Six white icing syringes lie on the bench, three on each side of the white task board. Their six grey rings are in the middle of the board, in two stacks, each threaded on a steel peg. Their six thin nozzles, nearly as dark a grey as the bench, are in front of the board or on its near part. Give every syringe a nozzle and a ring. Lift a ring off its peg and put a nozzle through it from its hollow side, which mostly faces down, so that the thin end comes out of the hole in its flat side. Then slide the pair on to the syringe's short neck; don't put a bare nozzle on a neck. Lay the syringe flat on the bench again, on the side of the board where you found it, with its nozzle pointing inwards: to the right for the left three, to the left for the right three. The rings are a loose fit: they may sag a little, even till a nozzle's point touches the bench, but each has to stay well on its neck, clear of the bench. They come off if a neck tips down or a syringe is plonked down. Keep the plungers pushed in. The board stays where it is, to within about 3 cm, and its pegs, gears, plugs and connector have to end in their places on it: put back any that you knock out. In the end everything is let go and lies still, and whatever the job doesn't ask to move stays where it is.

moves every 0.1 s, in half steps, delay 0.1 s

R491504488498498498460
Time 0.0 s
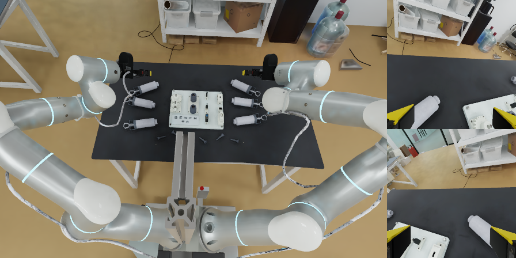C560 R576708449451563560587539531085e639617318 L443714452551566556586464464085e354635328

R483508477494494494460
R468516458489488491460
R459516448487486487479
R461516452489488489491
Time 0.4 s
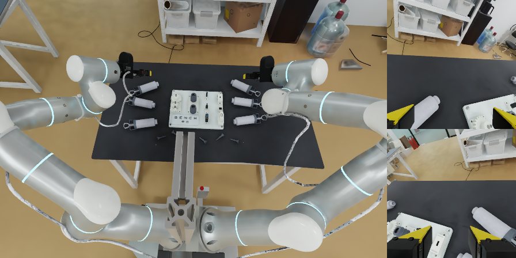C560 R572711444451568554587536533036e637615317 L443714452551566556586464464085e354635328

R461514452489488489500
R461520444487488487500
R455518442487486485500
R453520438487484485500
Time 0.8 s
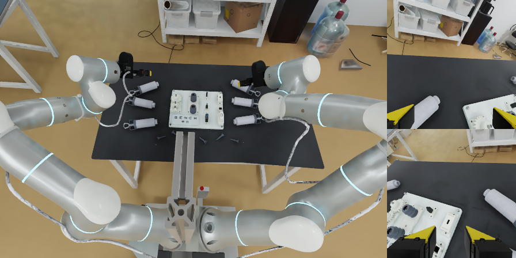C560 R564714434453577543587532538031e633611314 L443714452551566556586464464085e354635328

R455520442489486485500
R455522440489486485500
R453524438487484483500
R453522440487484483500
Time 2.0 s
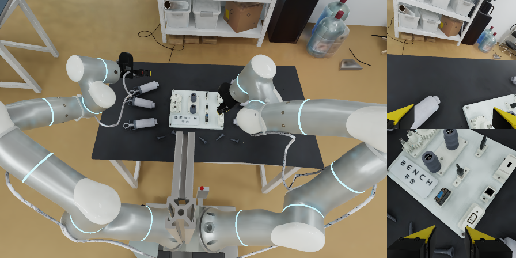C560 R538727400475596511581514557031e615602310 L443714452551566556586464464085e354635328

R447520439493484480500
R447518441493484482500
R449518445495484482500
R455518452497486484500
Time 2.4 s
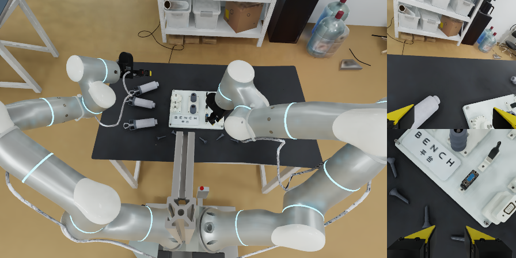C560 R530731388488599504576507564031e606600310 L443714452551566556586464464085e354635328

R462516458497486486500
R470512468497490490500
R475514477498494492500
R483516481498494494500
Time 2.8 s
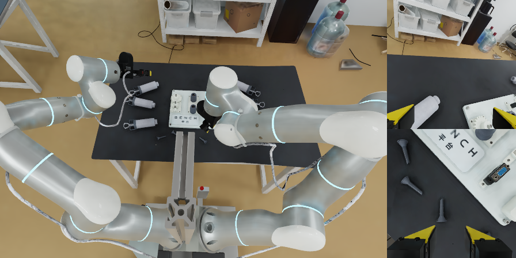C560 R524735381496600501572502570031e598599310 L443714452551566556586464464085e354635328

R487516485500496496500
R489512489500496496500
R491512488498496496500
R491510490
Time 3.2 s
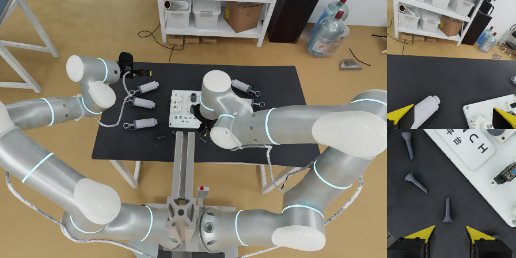C560 R521737378498600500570501571031e594599311 L443714452551566556586464464085e354635328

R494510494
R498514496
R500516498
R502512496
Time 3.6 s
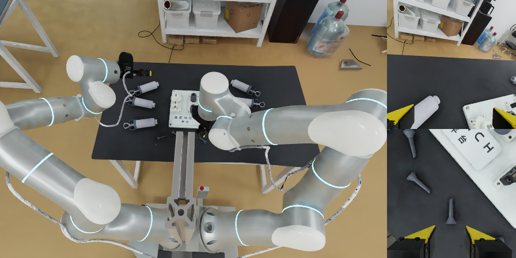C560 R520739377499600500570501572031e592599312 L443714452551566556586464464085e354635328

R502506498
hold
hold
R498512502500500498489
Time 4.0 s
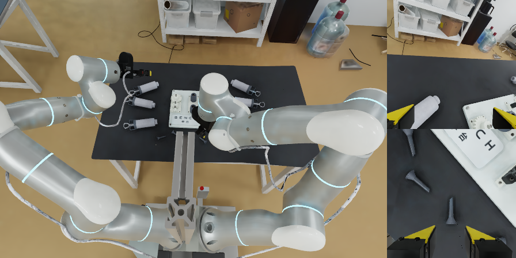C560 R520740377499600500570501572031e591600312 L443714452551566556586464464085e354635328

R496520504500500498489
R494540506500500498494
R492552508
R498542504
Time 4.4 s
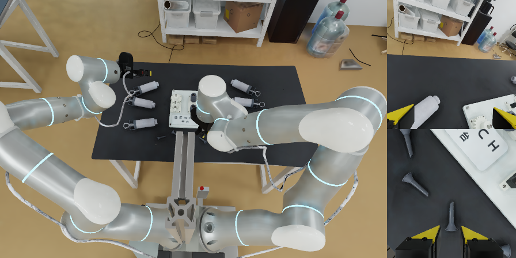C560 R519744378499600500569500572021e588601315 L443714452551566556586464464085e354635328

R502538502
R498534506
R504538504
R504532502
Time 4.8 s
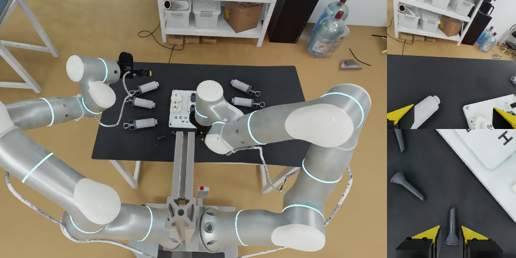C560 R518751379499600500569500572021e582604319 L443714452551566556586464464085e354635328

R504526500
R504522500
R506518500
R506518500
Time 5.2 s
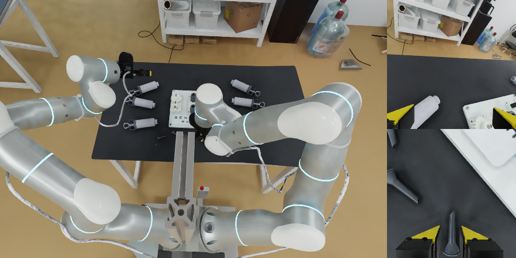C560 R518756379500600500569500572021e579605321 L443714452551566556586464464085e354635328

R504516500
R504514500
R504512500
R504510500
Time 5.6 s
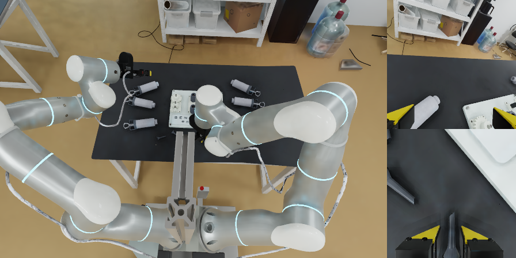C560 R518758379500600500569500572021e577606322 L443714452551566556586464464085e354635328

R504508500500502500480
R504506500500502500480
R504504500500500498492
R506504500500500498495
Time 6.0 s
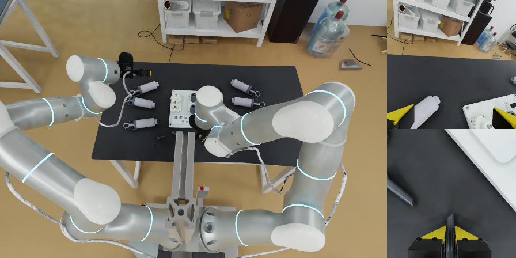C560 R518759379499600500570500572006e577606322 L443714452551566556586464464085e354635328

R506504500500500498495
R506504498500500498495
R506504498
R506504498
R504504498
R504504498
R504504498
R504504498
R504504498
R504504498
R504504498
R504504498
R504488498
R506472498
R500444500
R494424502
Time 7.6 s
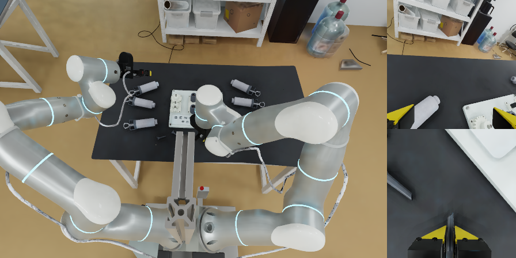C560 R520756378502600499570499571006e579605321 L443714452551566556586464464085e354635328

R488420507
R489418511502494506495
R493416512504488508495
R493434512504490508495
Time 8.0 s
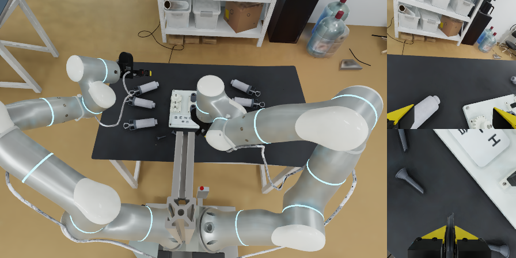C560 R520743379501600499568500574006e588601315 L443714452551566556586464464085e354635328

R499446516507482510495
R505450520507470510495
R511452523509468516495
R513454525509470520495
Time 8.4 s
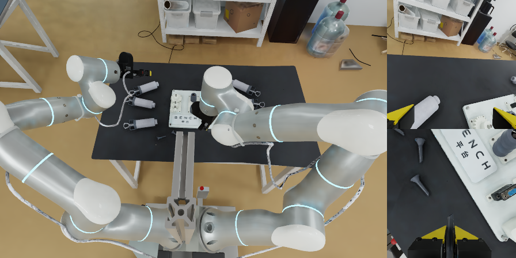C560 R520732383495600504554500584006e599600312 L443714452551566556586464464085e354635328

R517458521509472522495
R517458521509472524495
R517460521507474526495
R515460523508478530495
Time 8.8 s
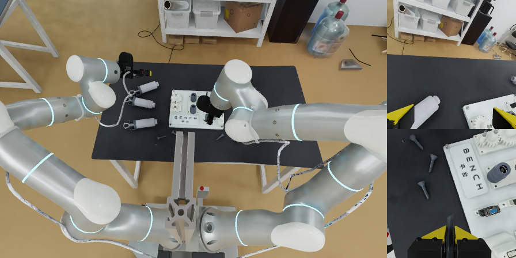C560 R523724387479597508532500595006e615602310 L443714452551566556586464464085e355635328

R515460523506480532495 L510488493498502502460
R517460519506482534495 L519478487494502504460
R511462521506486532495 L531454482493504510460
R511466519504490528495 L537440480493506512479
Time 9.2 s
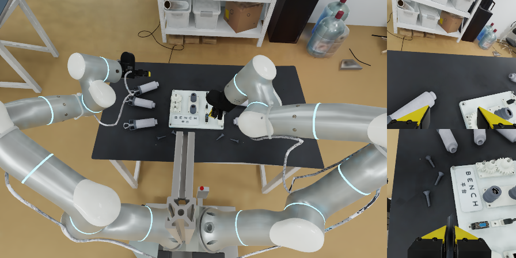C560 R526717391458590507516500599006e630608310 L446713449550569552586464465045e356631326

R507470518503490524495 L533432484495506512491
R505470520503492524495 L533436482495506512500
R505470520501494526495 L535436480495506514500
R507470520501494526495 L541430480493508514500
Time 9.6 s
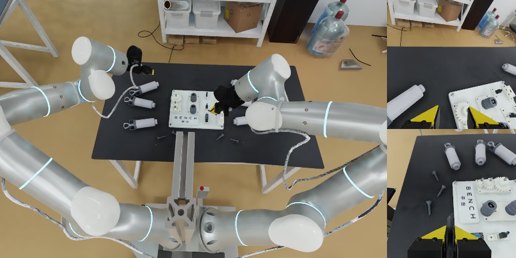C560 R527713393443582504508500600006e639612310 L454704444546577544588468464030e362622321

R505476516501496516495 L528444491498506508500
R501480516501496516495 L528442494498504508500
R497480516501492522495 L533452478491504511500
R499480520499494524495 L545430480495506512500
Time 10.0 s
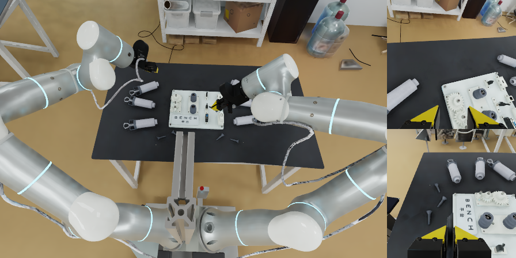C560 R527709396432573501502500600006e644616311 L460696439541583536588472462030e366618318

R501484518501498516495 L534446490498506508500
R497486520501498518495 L536446490498506508500
R491486519501494524495 L539452480493506510500
R493488524497496524495 L553436477493508512500
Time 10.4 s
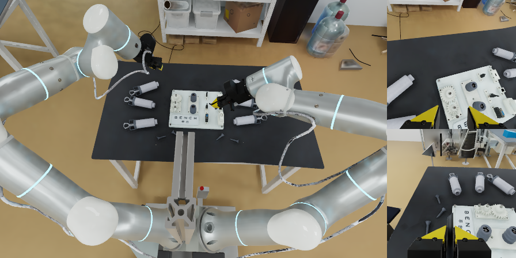C560 R527707398422563499498500600006e647620313 L466687435536588530589477461030e370614316

R497490520499500516495 L539450488498504506500
R495488520499498518495 L545460488498506508500
R491486519499494524495 L551476473491506513500
R496488528497496526495 L569466474493508512500
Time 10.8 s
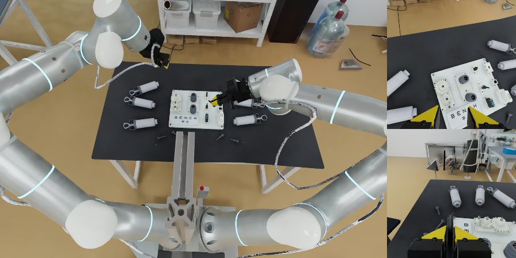C560 R525705401414551495495500600006e650625316 L473680430530592523589481459030e375612317

R498488528497498526495 L577472472495510512500
R496488528497498526495 L577484472493508512500
R495488526497498524495 L576494470493508514500
R499490520499500516495 L555494483496506508500
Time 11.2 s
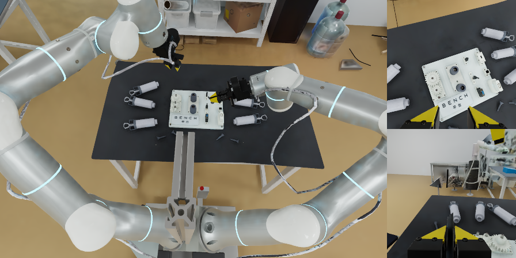C560 R524704404407535492491500600006e652631321 L486677424522596515589486456030e383610322

R499490518499500518495 L557492481496506508500
R493488516497498522495 L559498475493506512500
R495492522495498524495 L574496470493508514500
R499494518499500516495 L559496479496506508500
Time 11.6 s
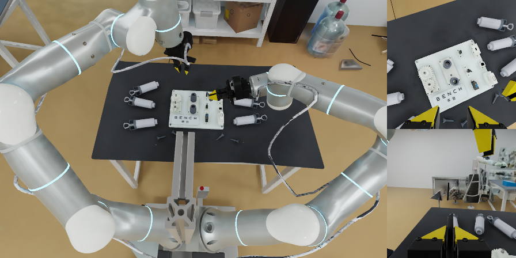C560 R523702407403521490489500599006e654637325 L496677419515598510588491453030e392609326

R499492520499500518495 L557494481496506508500
R495486516497498522495 L555498477493506510500
R497494520495500522495 L565498476495508510500
R501496518499500518495 L559498479496506508500
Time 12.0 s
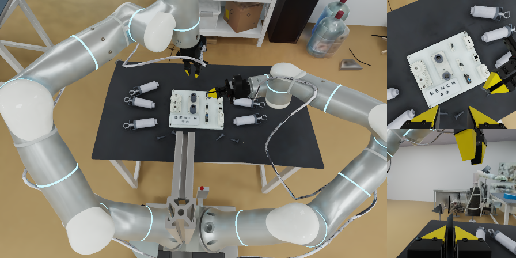C560 R522700409401508488488500599006e655643329 L506677414508600504587495450030e402609330

R499494516499498516495 L545500484496504508500
R499492516497500516495 L535502488496504506500
R499494514497500514495 L532502490
R499496510499500510495 L524502491498502504500
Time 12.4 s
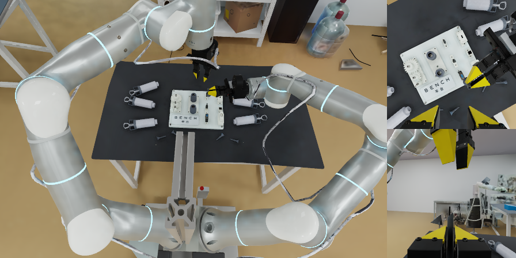C560 R521700412401497487487501599006e656649332 L514678411503600501585498448030e411610332

R499494510500500508495 L520502491
R498492506500500508495 L520500495
R500494508500500508495 L514500495500502502500
R500496504 L510500497
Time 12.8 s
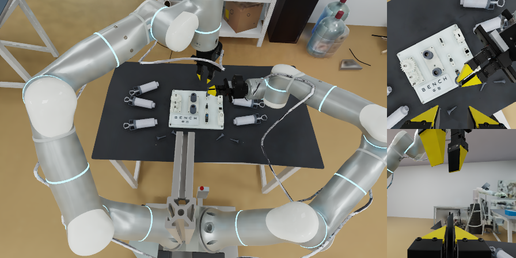C560 R521699413401491487487500599006e657653334 L517679409501600500585499447030e414610333

R500496506498500506495 L508502498
R498492506499500510495 L508506498
R498494508501500510495 L508508498
R500496508 L506508496
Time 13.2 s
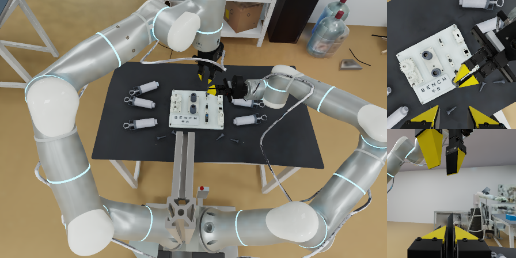C560 R521699413402486487486500599006e657655335 L518679409501600501585500447030e415610333

R500496506 L502506496
R500494502
R500494500
R500496500
R500496502
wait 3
